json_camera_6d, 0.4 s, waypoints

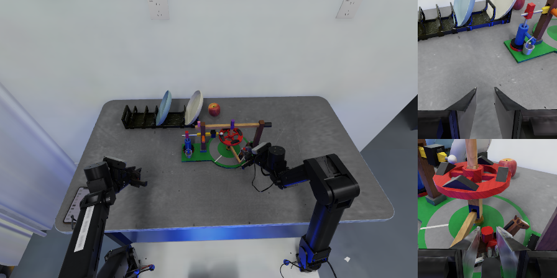R 166 50 946, -56 -38 74, 81 -45 38, 21. L -276 117 783, 23 -25 94, 96 23 -17, 21. Camera 832, 1 -63 -78
{"right": {"position": [0.166, 0.050, 0.946], "rotation": [-0.187, -0.810, -0.556, 0.807, -0.449, 0.382], "gripper": 0.021}, "left": {"position": [-0.276, 0.117, 0.783], "rotation": [0.175, -0.940, -0.292, 0.957, 0.232, -0.174], "gripper": 0.021}}

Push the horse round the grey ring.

{"right": {"position": [0.170, 0.044, 0.948], "rotation": [-0.213, -0.786, -0.580, 0.734, -0.521, 0.436], "gripper": 0.020}, "left": {"position": [-0.276, 0.117, 0.783], "rotation": [0.175, -0.940, -0.293, 0.957, 0.232, -0.174], "gripper": 0.021}}
